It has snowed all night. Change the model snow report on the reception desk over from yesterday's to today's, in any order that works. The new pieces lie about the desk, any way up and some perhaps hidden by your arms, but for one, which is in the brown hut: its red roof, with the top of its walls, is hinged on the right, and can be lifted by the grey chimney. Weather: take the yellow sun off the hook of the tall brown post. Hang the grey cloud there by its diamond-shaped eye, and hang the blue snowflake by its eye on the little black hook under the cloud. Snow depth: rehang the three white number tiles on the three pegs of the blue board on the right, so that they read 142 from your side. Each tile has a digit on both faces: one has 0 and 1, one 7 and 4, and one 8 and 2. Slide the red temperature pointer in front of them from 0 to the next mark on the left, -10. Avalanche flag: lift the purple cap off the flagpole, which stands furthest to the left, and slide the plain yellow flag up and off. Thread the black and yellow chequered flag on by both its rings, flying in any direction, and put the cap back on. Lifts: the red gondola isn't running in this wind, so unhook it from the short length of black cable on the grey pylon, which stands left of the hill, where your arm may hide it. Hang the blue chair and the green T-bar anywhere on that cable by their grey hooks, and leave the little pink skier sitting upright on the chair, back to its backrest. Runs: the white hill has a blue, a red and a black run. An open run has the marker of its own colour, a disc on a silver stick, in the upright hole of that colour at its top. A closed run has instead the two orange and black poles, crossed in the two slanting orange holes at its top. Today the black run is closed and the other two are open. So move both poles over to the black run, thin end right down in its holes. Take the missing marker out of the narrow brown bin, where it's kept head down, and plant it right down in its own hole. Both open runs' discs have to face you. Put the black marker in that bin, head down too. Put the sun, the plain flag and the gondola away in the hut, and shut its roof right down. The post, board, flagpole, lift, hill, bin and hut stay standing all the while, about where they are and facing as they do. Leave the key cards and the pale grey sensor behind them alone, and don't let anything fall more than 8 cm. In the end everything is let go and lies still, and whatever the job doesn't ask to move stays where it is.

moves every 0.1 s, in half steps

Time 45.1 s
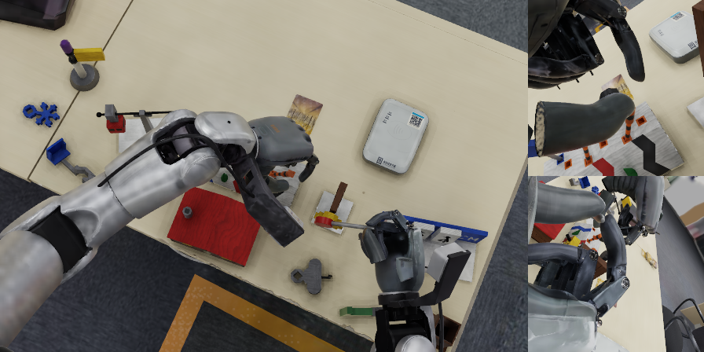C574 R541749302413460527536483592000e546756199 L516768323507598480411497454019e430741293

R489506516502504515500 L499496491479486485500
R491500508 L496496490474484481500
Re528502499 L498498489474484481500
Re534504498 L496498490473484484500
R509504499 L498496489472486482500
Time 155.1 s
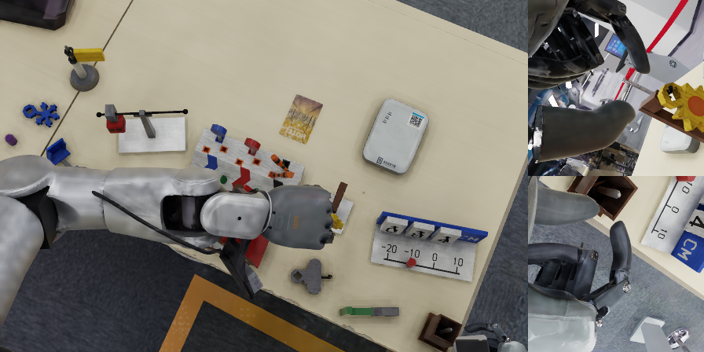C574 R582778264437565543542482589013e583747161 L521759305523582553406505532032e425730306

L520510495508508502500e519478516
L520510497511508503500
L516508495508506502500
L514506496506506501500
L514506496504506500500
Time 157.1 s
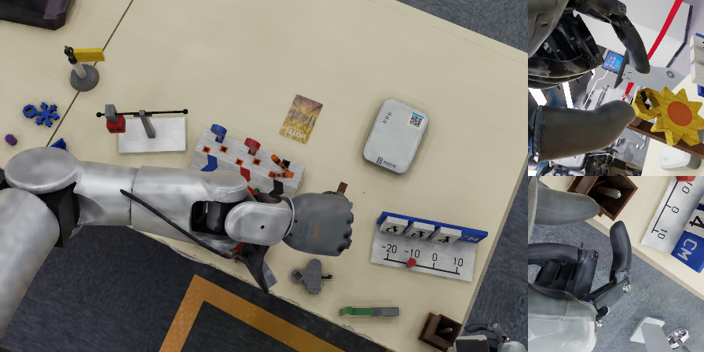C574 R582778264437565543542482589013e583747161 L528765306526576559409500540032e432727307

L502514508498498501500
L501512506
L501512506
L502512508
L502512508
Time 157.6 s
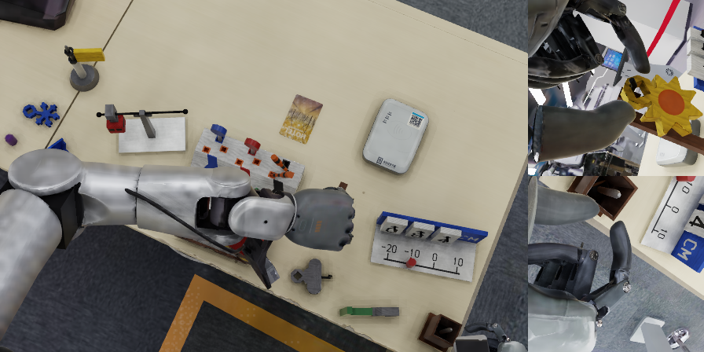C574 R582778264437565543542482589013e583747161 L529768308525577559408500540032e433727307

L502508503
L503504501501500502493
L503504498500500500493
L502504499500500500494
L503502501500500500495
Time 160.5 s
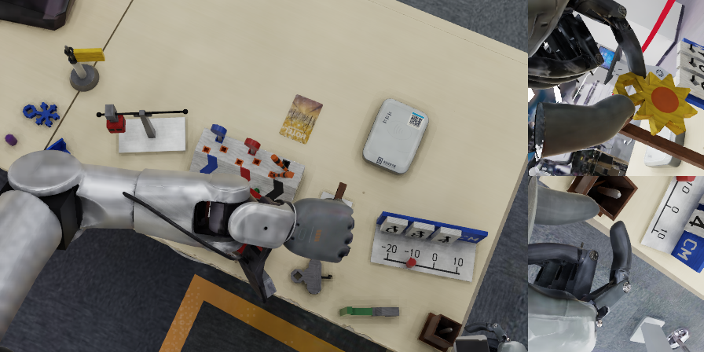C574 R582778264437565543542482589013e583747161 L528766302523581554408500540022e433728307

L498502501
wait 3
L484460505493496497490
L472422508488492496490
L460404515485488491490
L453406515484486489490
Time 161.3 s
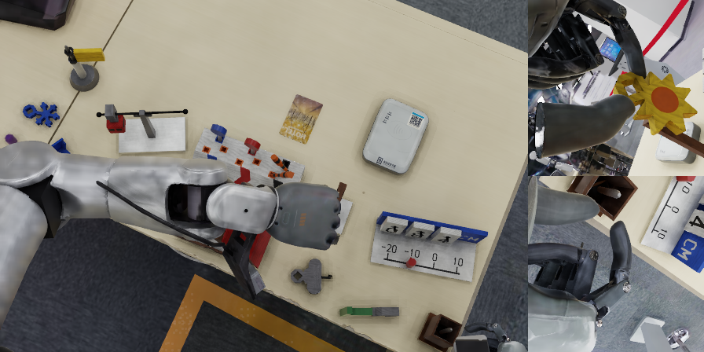C574 R582778264437565543542482589013e583747161 L521752304523585547406507534022e425726309

L442428520478482488490
L436446518475480487490
L430470520475480487490
L432482519475480487490
L432496519475480490490
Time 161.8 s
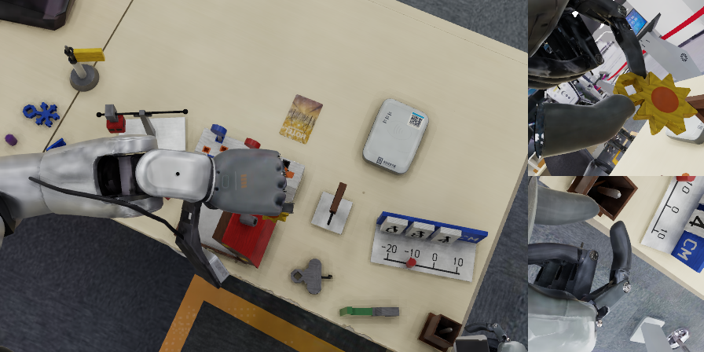C574 R582778264437565543542482589013e583747161 L505741308526591532404523514022e407727305

L432498519474480488490
L431502517474480488490
L429504518474478488490
L431512517475478490490
L431518517475480490490
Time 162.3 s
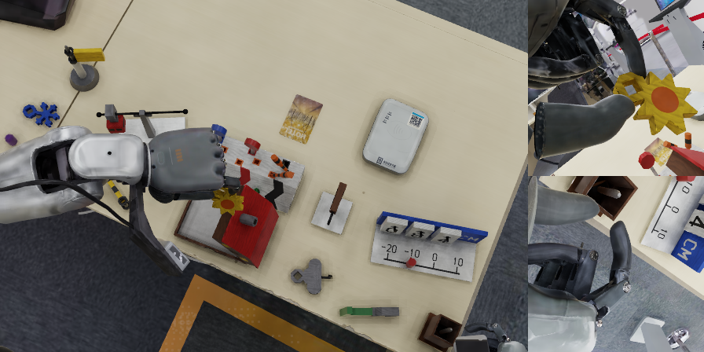C574 R582778264437565543542482589013e583747161 L488742313533593515407535490022e388728296

L435532517477482489490
L439546516479482492490
L452544511482486494490
L465550508486490497490e481510465
L469560507488490496490e490518464
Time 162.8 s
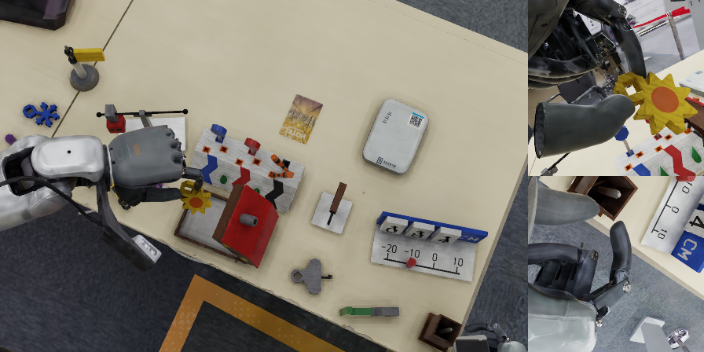C574 R582778264437565543542482589013e583747161 L476752316538592506412538473022e378728286

L473562505488490496490
L482566502491494496490
L494570499493494497490
L500570496492494498490
L513566490493496497490
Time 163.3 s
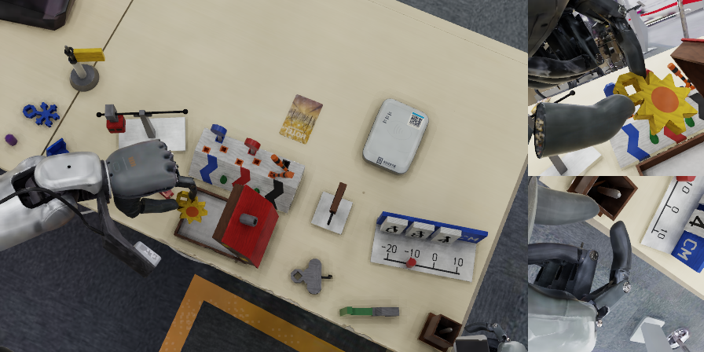C574 R582778264437565543542482589013e583747161 L473769316541591502415539466022e380733280

L523564488
L527556486494500499490
L517532494
L517522494
L521522492
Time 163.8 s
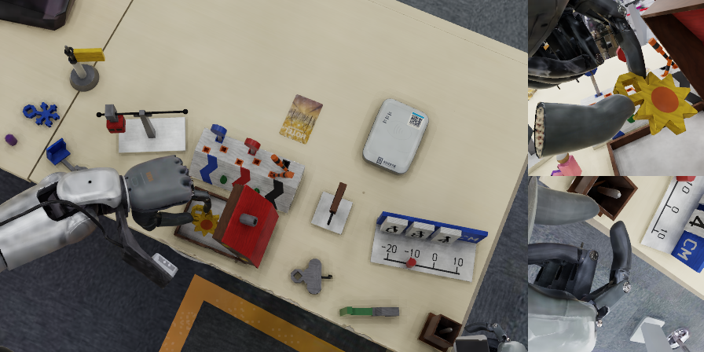C574 R582778264437565543542482589013e583747161 L478780313541591500415538464022e387740278

L523522491
L517516494
L514512496
L511510498
L511510498
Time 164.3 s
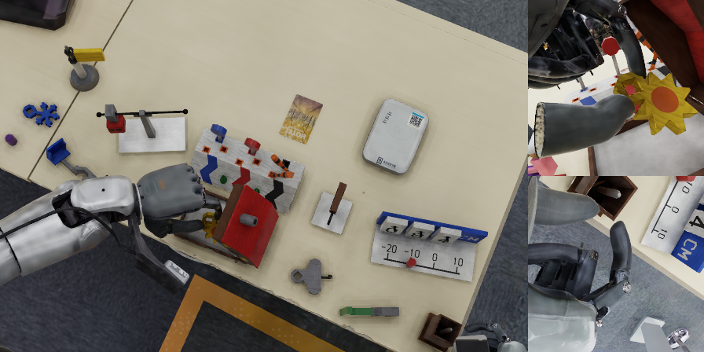C574 R582778264437565543542482589013e583747161 L482784311541591499415539464022e390742277

L510510496
L510510496
L509508499
L507504500
hold
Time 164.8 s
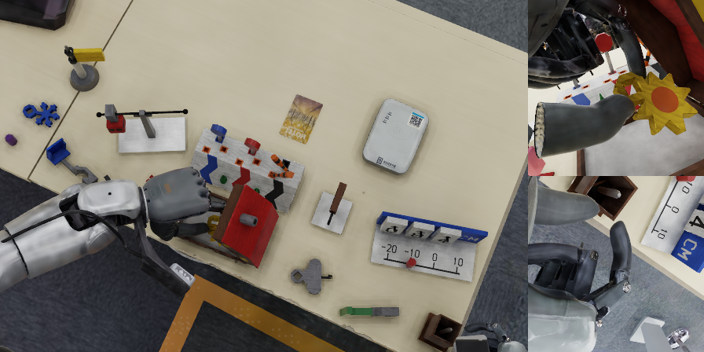C574 R582778264437565543542482589013e583747161 L484786311541591499415539464022e392743277

Le497494507
Le495494508
hold
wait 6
L498500504
L499500506499498503490
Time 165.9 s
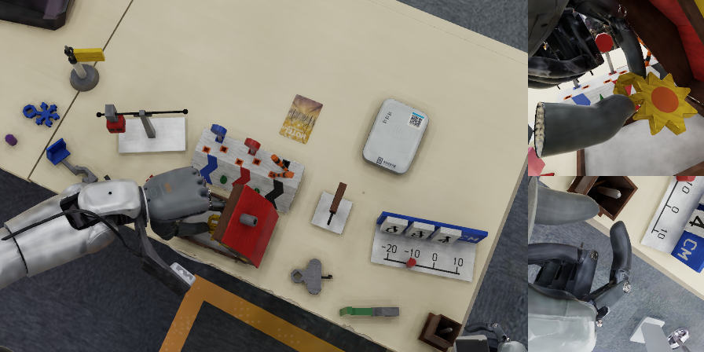C574 R582778264437565543542482589013e583747161 L484786311541591500415538464022e392743278

L500512504
L501520502
L502524499
L503520498
L502516496
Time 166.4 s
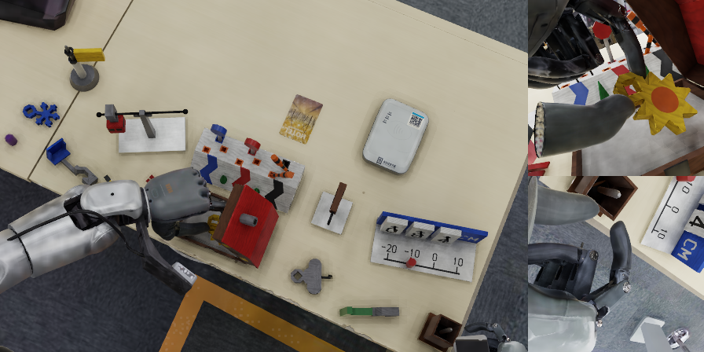C574 R582778264437565543542482589013e583747161 L484791312540591500415537463022e394744278

L501508497
L502508499
L503512498
L503514498
L502512496e504498510
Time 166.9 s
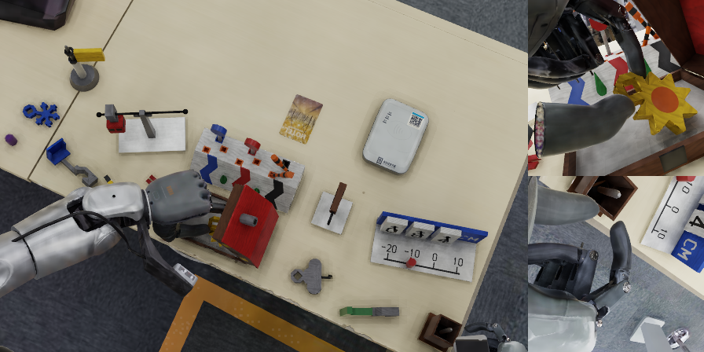C574 R582778264437565543542482589013e583747161 L484794312541591500415538463022e396745277

L501506497e502496511
hold
hold
hold
hold
L502500499500500500514
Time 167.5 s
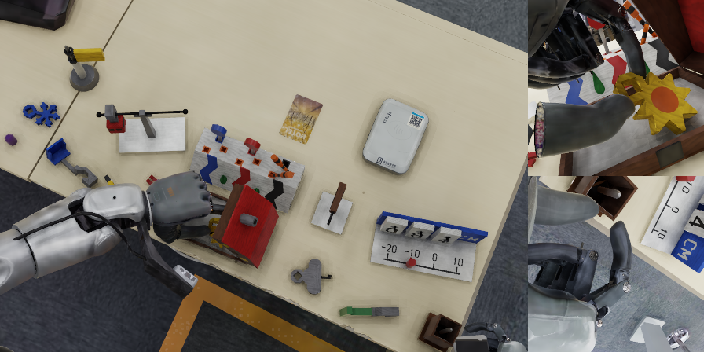C574 R582778264437565543542482589013e583747161 L484794311540591500415538463022e396744279

L500500500500500500508
L500500500
hold
hold
hold
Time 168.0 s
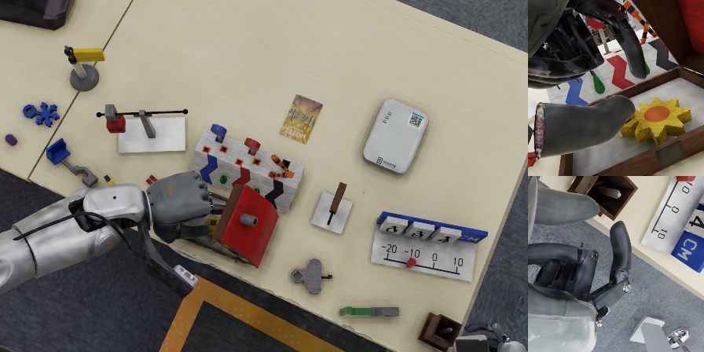C574 R582778264437565543542482589013e583747161 L484794312540591500415538463023e395744279

L500500500500500500510
L497498499500500500510
L490484499500500500506
L486470499
L483466499
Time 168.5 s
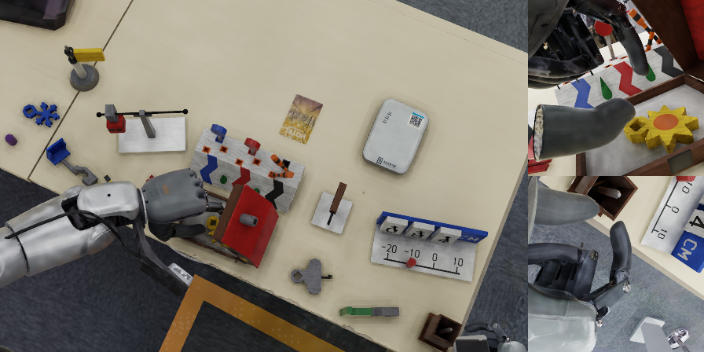C574 R582778264437565543542482589013e583747161 L482790312541591500415538463029e393742279

L483464499
L490480499
L497494499
hold
hold
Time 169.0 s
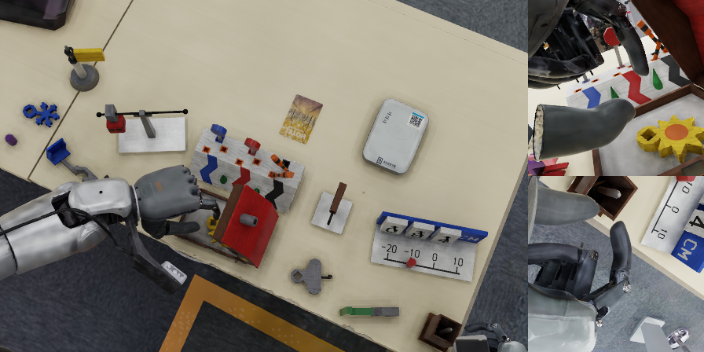C574 R582778264437565543542482589013e583747161 L480787312541591500415538463029e389740279

L486478523500488507492
L471456548499476514492
L463444563503470517500
L466446559503470520500
L466446556502472518500
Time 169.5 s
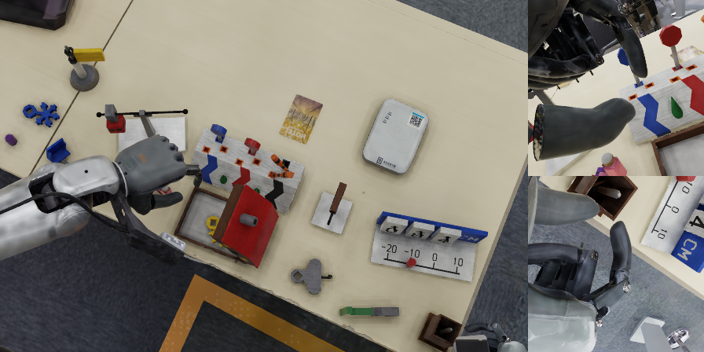C574 R582778264437565543542482589013e583747161 L472777324526596507421525444026e383735282

L466444559502472518500
L467444560502472518500
L470442561503472517500
L470446561504472518500
L468450562504472518500
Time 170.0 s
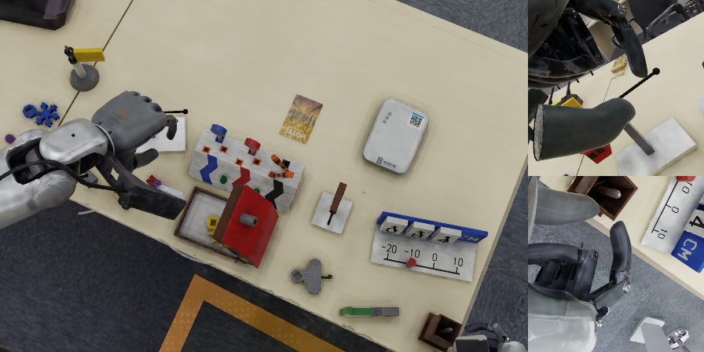C574 R582778264437565543542482589013e583747161 L463764340505599512435513425026e381730287

L468460562503472517500
L470468561503472517500e529516513
L484482536502484511500e528522499
L484492536501482509500
L470498551502474515500
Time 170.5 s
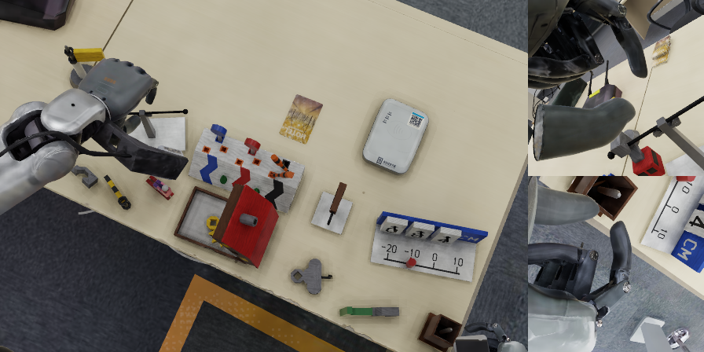C574 R582778264437565543542482589013e583747161 L456759352489598513451506413026e387732290

L468502562503470517500
L470510561501470516500e569540502
L471518560501470516500e579544498
L474524556499470514500
L485514533498482508500
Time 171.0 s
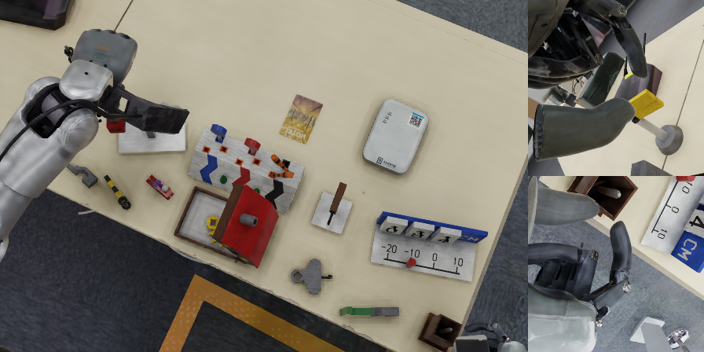C574 R582778264437565543542482589013e583747161 L448763367470595509475501403026e401739292

L484514536499482510500
L473522552502476515500e556508515
L485516533501484509500
L487514529500484507500
L481516538500480512500
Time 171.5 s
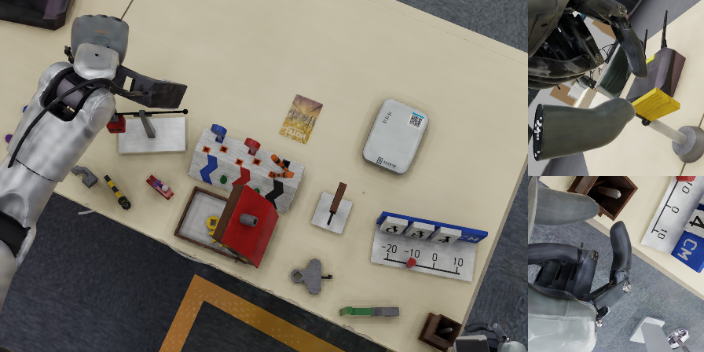C574 R582778264437565543542482589013e583747161 L442768376459591503492500400026e410739294

L483516537499482510500e549496514
L494506520500490504500
L496506517499492503500
L491508520500490504500
L492508517501492506500e534498505
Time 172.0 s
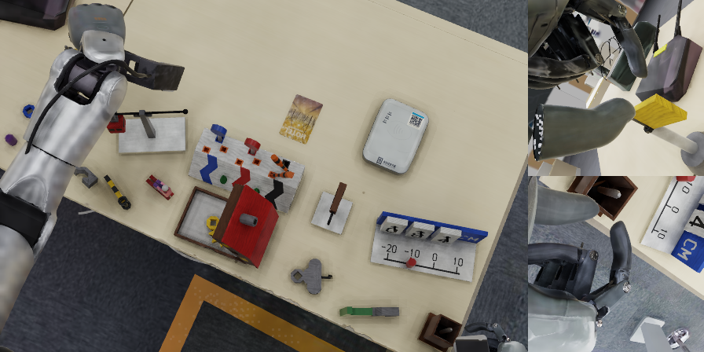C574 R582778264437565543542482589013e583747161 L438770382453588500502501400026e418738298

L495506515500494504500e536500501
L499508510498494501500
L496504512499494503500
L495504510499494503500
L496504509499494503500
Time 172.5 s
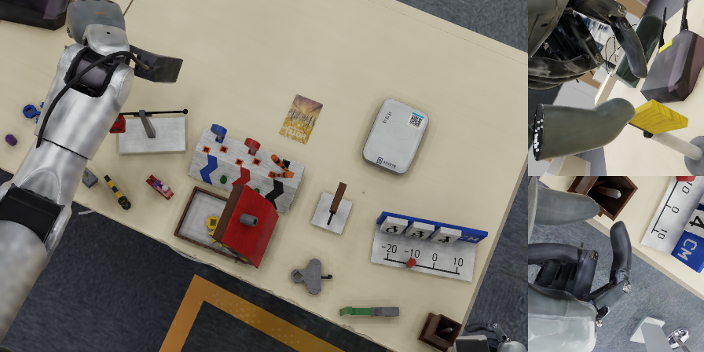C574 R582778264437565543542482589013e583747161 L437772385451587496507500400026e423737299

L498504508499496503500
L499502506
L501500502
L501498502
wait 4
L496510498503502505500
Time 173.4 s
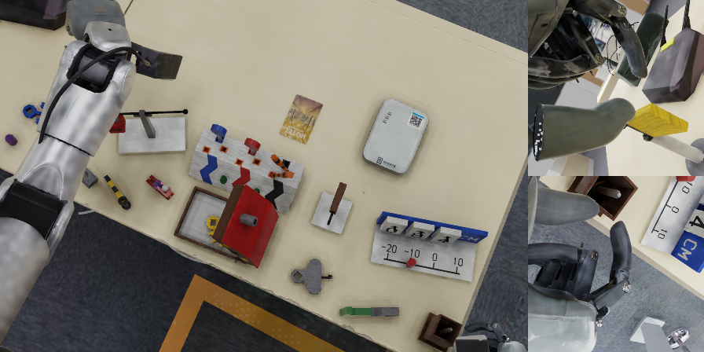C574 R582778264437565543542482589013e583747161 L437772386450586496508501400026e424736300

L492518495502504508500
L488526491500504507500
L485522495499502506500
L489516497
L490512499
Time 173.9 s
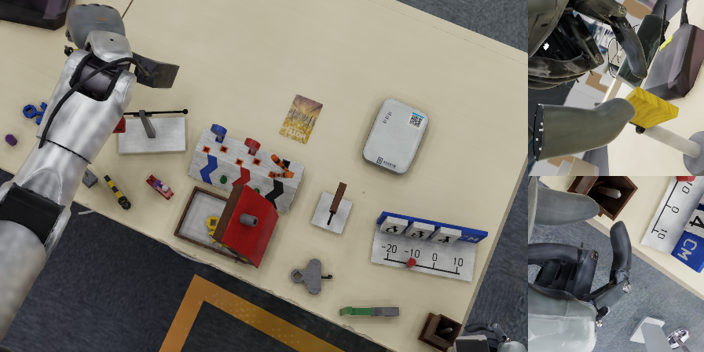C574 R582778264437565543542482589013e583747161 L435777385446584498506501400026e422737299

L490512499
L489514497
L492514498
L494508499
L496504500501500502488
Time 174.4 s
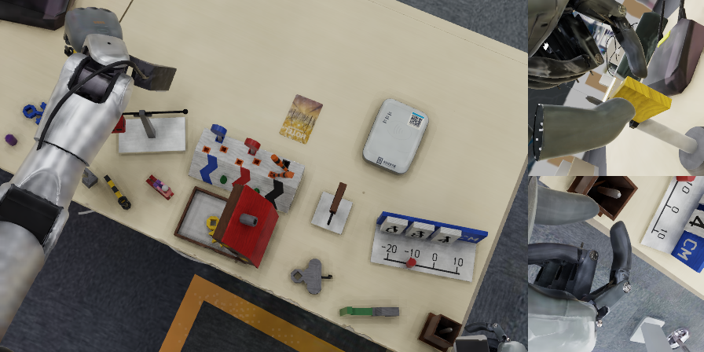C574 R582778264437565543542482589013e583747161 L433779385446584498506501400022e422737298

L495504503501500502488
L495504503500500500493
L497502502
L497500502500500500491
L498500501500500500493
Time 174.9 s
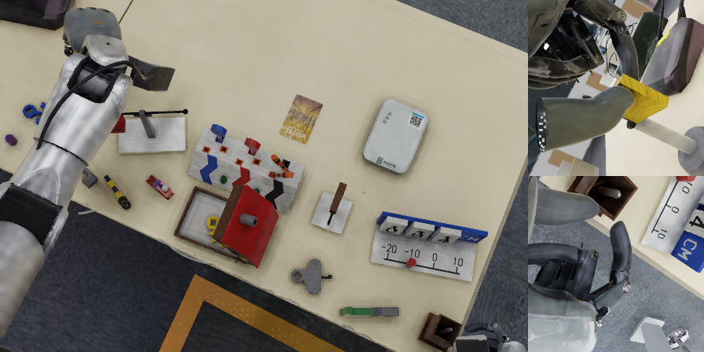C574 R582778264437565543542482589013e583747161 L433780386446584498506501400006e421737299

hold
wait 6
L500488500501500497498
L501474502503498493498
L501468502503498493498
L500470500
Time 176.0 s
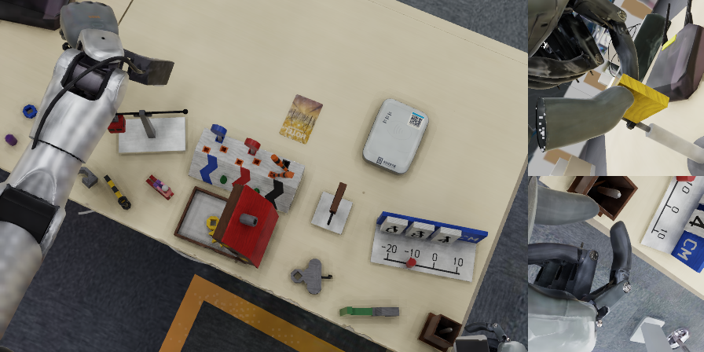C574 R582778264437565543542482589013e583747161 L433775386448585499506502400006e421737299

L500470500
L500468500
L500468500
L498466501
L500466500
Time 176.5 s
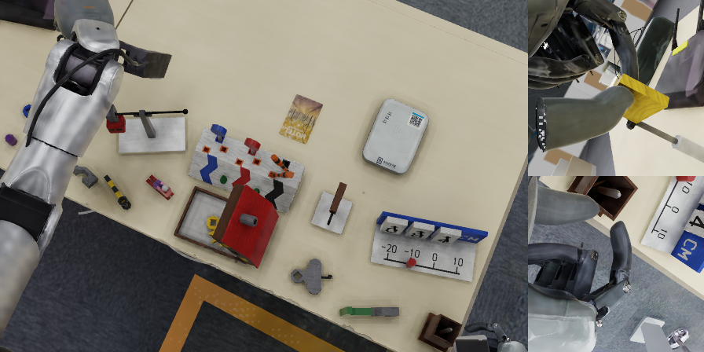C574 R582778264437565543542482589013e583747161 L433767386448585498506502400006e420737299

L500466500
L501480502
L499492503
hold
Le510504496
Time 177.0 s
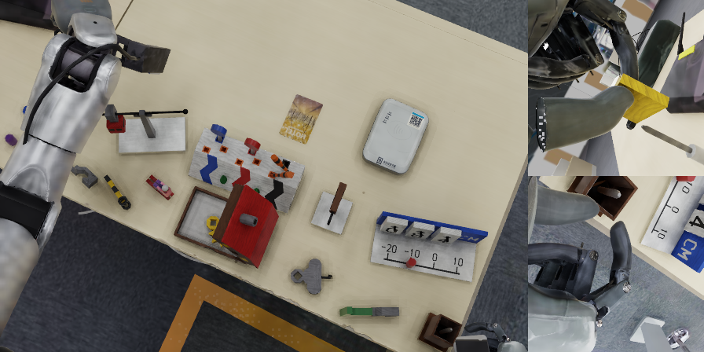C574 R582778264437565543542482589013e583747161 L432763386448585499507503400006e420736300

Le510504496
L505502497
hold
hold
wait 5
L510496482501514497498
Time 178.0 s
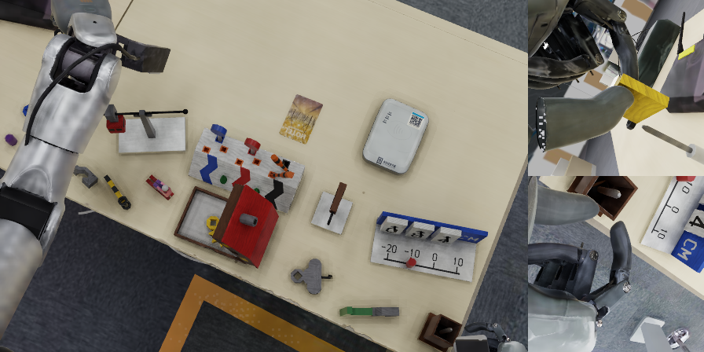C574 R582778264437565543542482589013e583747161 L433763385449586500505503400006e420737299

L520490464501530497498
L521490454501536497498
L521490454501534497498
L522490456502534499498
L524490455502536499498
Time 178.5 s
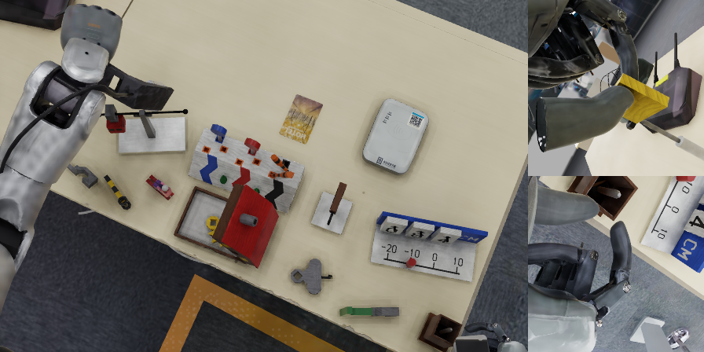C574 R582778264437565543542482589013e583747161 L440760374455588516474504403006e408740292

L524492455500536500498
L522490456500536500498
L522488456501536497498
L522490456501536497498
L522492456502534499498
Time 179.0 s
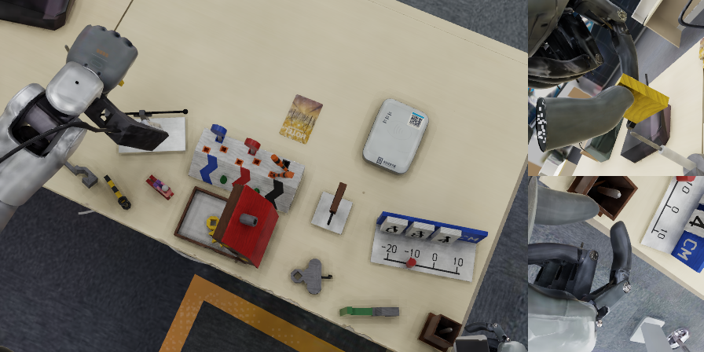C574 R582778264437565543542482589013e583747161 L447757363464589529445505417006e395738289

L524490455502534499498
L524492455501536497498e451472497
L522496456501536497498e452470499
L520504457502534499498
L524510455500536500498
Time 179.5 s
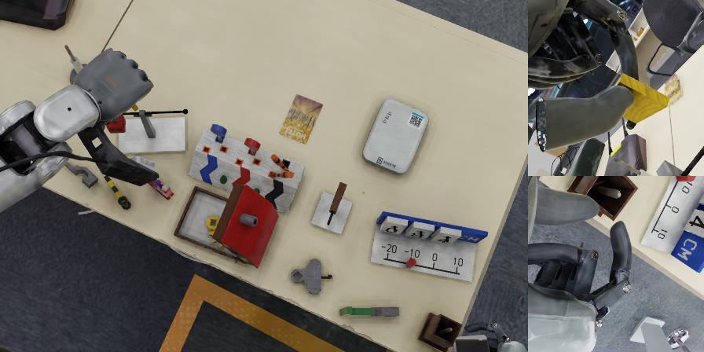C574 R582778264437565543542482589013e583747161 L454755352479589540421509439006e385733287

L523518453500536500498
L522520456501534497498
L523530453499534498498
L522536456502536499498
L520544457500536500498
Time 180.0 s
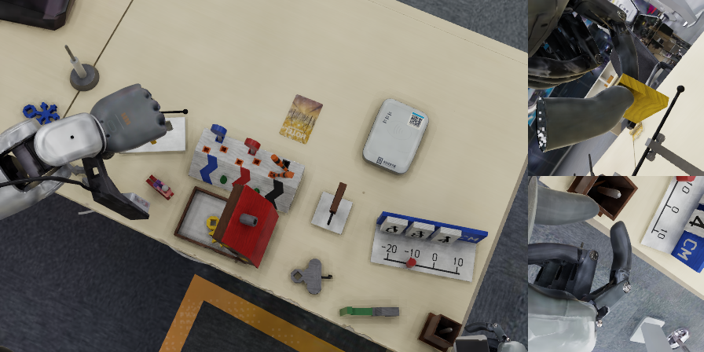C574 R582778264437565543542482589013e583747161 L461761340495589546406512468006e380730286

L520546457499534498498
L522546456499534498498
L521546454499534498498
L524546455499534498498
L525544456501534497498e509494518
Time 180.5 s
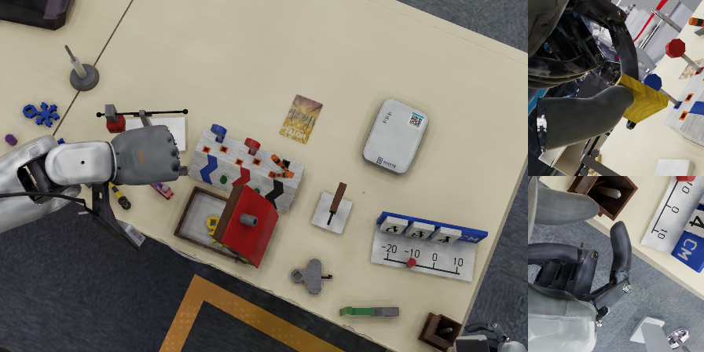C574 R582778264437565543542482589013e583747161 L467773328512589544401514499006e381731286

L526544458501534497498e511492526
L521544461502534499498
L512526478500520500498
L512522478500518500498
L516524476502522499498e515490524
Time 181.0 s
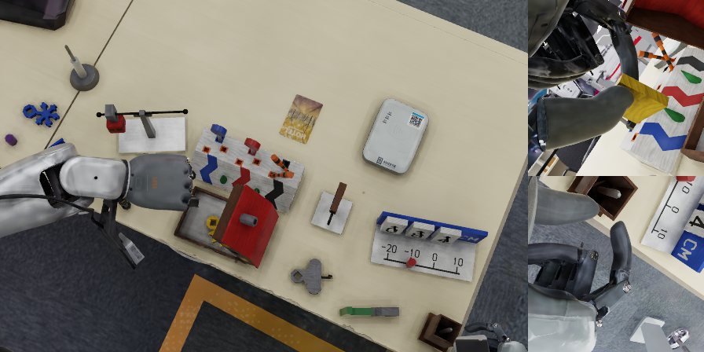C574 R582778264437565543542482589013e583747161 L472781319524588540404516523006e385731289

L516528473499522498498e515488528
L505516490500512500498
L504512491500508500498
L508512486502510499498
L508514486500512500498e512486523
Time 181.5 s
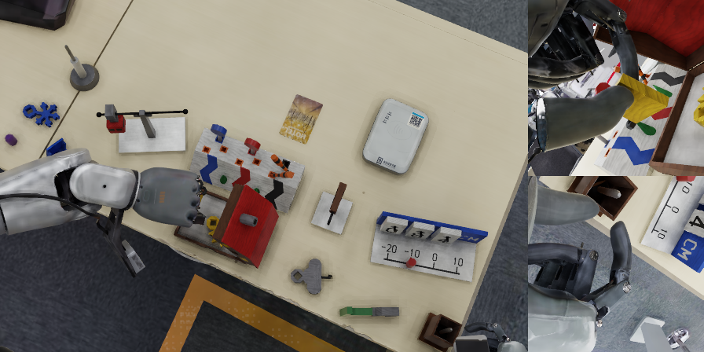C574 R582778264437565543542482589013e583747161 L475785315530588537408517534006e388730292

L506512491500510500498e511480529
L502510499503508501498
L504508495500506500498
L504510491500506500498
L504510491500508500498e510488520
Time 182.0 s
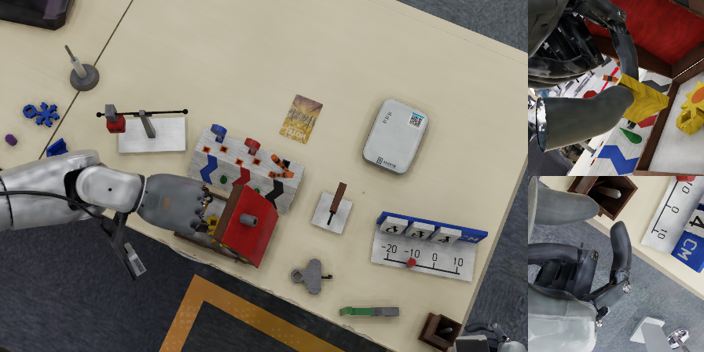C574 R582778264437565543542482589013e583747161 L476787312533588535410518540006e390729296

L501506494e509482523
L498502504
L499500506
hold
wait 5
L497512499
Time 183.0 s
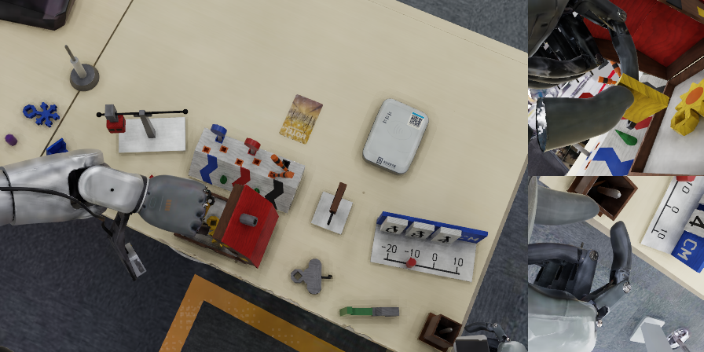C574 R582778264437565543542482589013e583747161 L476788312533588535411518542006e391727299

L496522498498500501498
L498516497
L500516496
L501518497
L500518496
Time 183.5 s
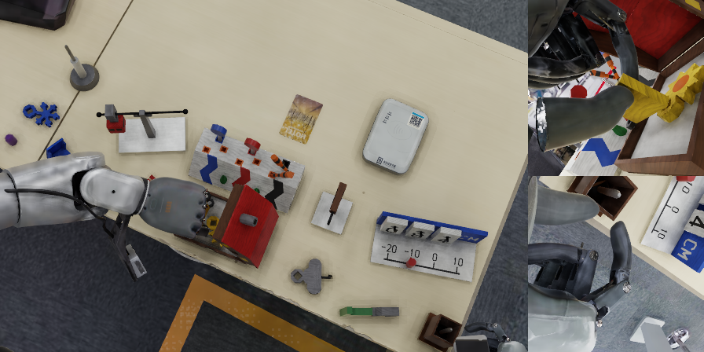C574 R582778264437565543542482589014e583747161 L476792312533588534411517541006e393729298

L499510498
L499510498
L501514497
L501516497
L501514497
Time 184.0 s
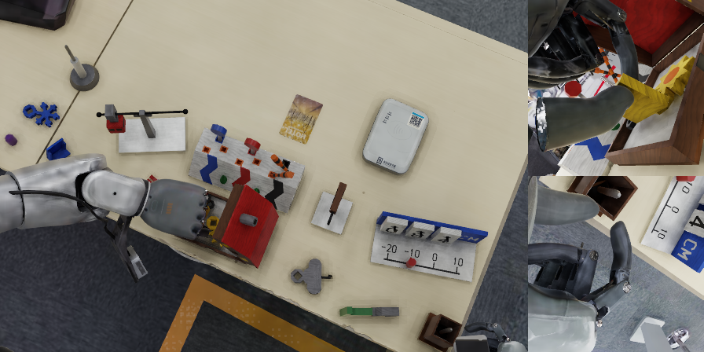C574 R582778264437565543542482589014e583747161 L476795313533588534411517541006e394730298

L501510497
L500504496
hold
hold
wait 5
L500500500500500500514
